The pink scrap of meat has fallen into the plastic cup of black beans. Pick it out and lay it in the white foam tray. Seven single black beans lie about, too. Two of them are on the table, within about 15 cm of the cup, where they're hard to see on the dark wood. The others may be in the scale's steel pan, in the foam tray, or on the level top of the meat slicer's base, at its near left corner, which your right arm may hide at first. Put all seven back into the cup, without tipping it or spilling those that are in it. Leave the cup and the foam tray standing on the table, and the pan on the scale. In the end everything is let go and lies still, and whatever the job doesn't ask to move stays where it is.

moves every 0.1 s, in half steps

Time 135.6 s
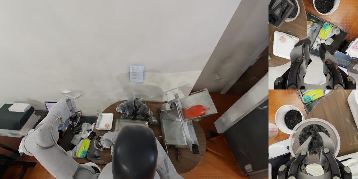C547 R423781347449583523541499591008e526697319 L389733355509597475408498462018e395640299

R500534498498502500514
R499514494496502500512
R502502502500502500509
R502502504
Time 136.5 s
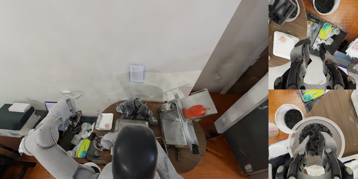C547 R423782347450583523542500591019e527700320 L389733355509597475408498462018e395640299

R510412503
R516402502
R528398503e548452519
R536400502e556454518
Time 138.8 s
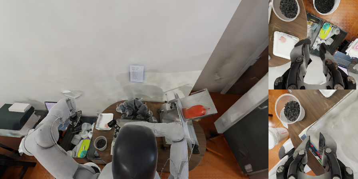C547 R466754355455585528570515569019e565669322 L389733355509597475408498462018e395640299

R628528550490550501500e556464478
R642526548492554501500e559462473
R654526547492560499500e559464469
R663526538494562497500e556466465
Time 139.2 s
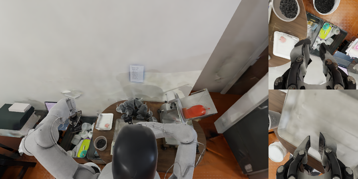C547 R495760364467587538592520534019e577662317 L389733355509597475408498462018e395640299

R672522529494564497500e558468463
R676522512493564495500e558472459
R677520500493564493500e556474457
R671520481493562491500e552478458
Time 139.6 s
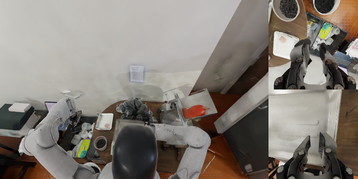C547 R529765366490590543598517488019e588657309 L389733355509597475408498462018e395640299

R665518467491560491500e549482456
R652518453489556491500e545486457
R637516444491552491500e542488459
R616514437491546491500e536492462
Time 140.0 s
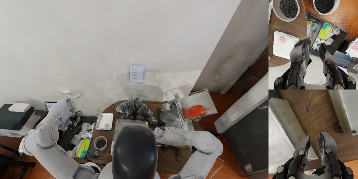C547 R558769357512592536586509450019e597654301 L389733355509597475408498462018e395640299

R597514435489540493500e532494466
R578510441489534493500e527496471
R561508449491526495500e521498475
R540506461494518497500e516498482
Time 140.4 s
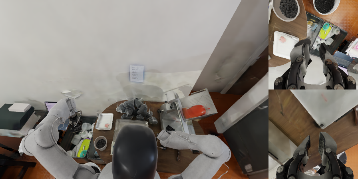C547 R573771345522594526573501432019e601653296 L389733355509597475408498462018e395640299

R523504475496510498500e509500489
R509500491e504500496
R504498500
hold
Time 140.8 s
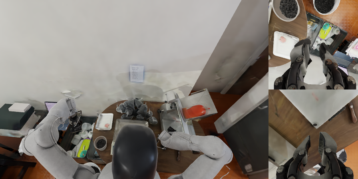C547 R575771343523594524571500430019e603654295 L389733355509597475408498462018e395640299

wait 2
R513514513
R525530523
R520526514
R511524505e480500520
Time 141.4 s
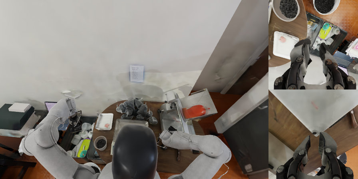C547 R578775347523594525571501430019e603656296 L389733355509597475408498462018e395640299

R505528508e477502525
R508522503
R504514500
R500510500
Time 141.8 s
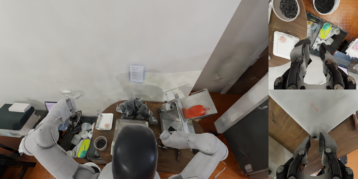C547 R579778347523594524571500430019e601656299 L389733355509597475408498462018e395640299

R500506500500500498481
R500504500500500498481
R500502502500500500491
R500500502500500500492
R500500500500500500492
hold
R498478500
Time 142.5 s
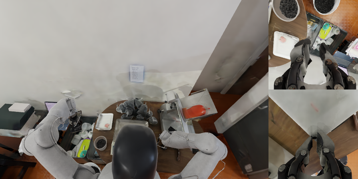C547 R579778347524594524571500430009e600656299 L389733355509597475408498462018e395640299

R500454500
R498462502
R498484502e491484493
Re490490501
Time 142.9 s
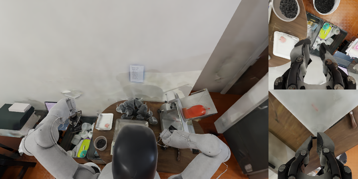C547 R578773347524594524571500430009e600652296 L389733355509597475408498462018e395640299

hold
hold
hold
R495498509502498500492e496498502
R480490533506488499492e485496510
